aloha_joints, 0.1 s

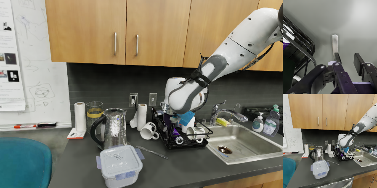R joints -33 11 34 -136 -11 148 -13, 511 24 247, 2 1 -100, -39 92 0, 28. Camera 55 516 670, 80 -54 -26, -55 -84 6
[-0.577, 0.194, 0.595, -2.374, -0.196, 2.578, -0.220, 0.33]

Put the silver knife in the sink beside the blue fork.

[-0.506, 0.326, 0.557, -2.233, -0.317, 2.530, -0.132, 0.32]
